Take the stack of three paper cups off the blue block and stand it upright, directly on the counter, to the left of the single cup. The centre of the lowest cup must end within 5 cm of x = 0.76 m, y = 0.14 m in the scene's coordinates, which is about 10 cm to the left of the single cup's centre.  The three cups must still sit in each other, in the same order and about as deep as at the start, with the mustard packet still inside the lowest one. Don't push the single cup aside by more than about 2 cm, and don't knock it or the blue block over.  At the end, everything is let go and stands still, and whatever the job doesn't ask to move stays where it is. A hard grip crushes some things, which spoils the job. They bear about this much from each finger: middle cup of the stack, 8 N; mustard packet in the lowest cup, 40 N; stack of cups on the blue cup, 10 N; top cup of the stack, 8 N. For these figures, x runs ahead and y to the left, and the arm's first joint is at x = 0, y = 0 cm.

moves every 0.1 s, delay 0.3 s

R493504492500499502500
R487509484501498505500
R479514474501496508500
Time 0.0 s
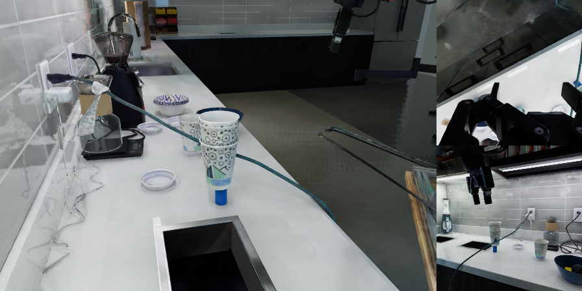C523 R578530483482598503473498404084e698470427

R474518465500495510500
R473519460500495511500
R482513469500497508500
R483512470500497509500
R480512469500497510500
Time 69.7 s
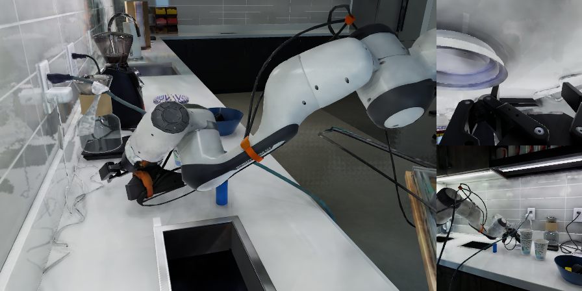C523 R439606451453567558419494441084e583530415

R510454465500490492500
R523452456500486490500
R535453453499483488500
R544454455497481488500
R548455459495479489500
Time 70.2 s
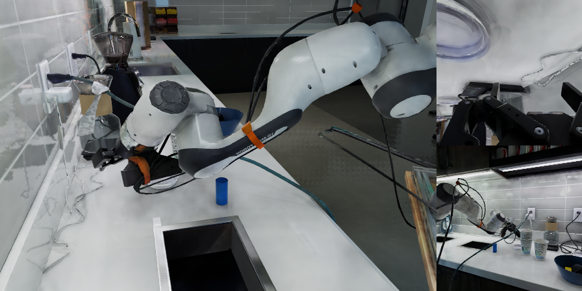C523 R437593445449566555423494436084e586522413

R546461469495481490500
R542467478495484491500
R531480487497489493500
R520490493498493495500
R511498497499495497500
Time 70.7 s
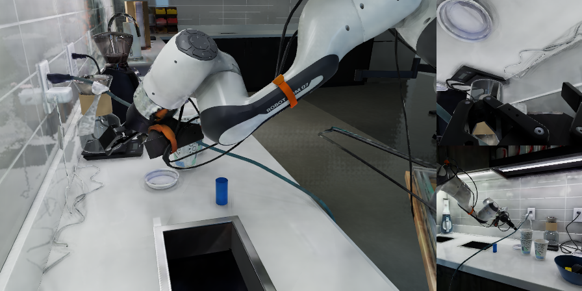C523 R447575430445572543438499422084e596501409

R504501499499497498500
hold
hold
R498497500
R498497500
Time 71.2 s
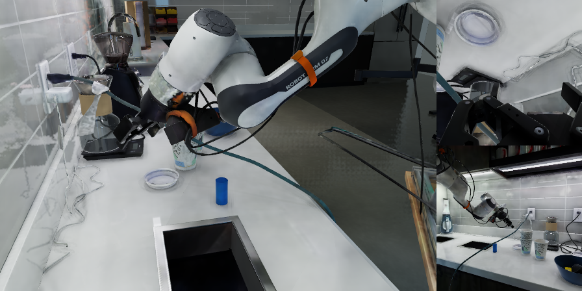C523 R454572427446575538443500418084e602491411

R498498501
R498499501
hold
hold
R499501499
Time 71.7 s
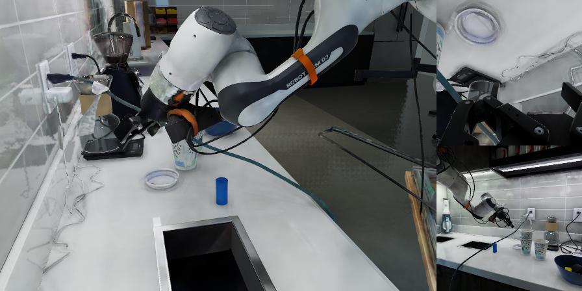C523 R454571427446576537444501417084e602491411

R498501499
hold
hold
hold
hold
hold
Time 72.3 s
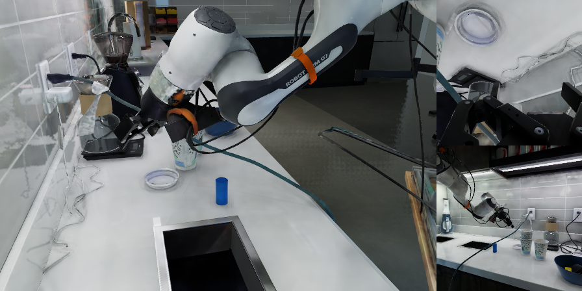C523 R454571427446576536444500417084e602491412

hold
hold
hold
hold
hold
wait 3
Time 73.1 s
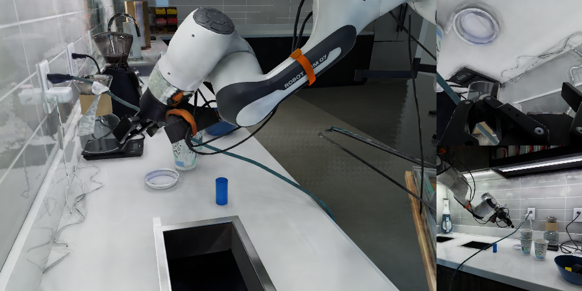C523 R454572427446576536444500417084e602492411

done
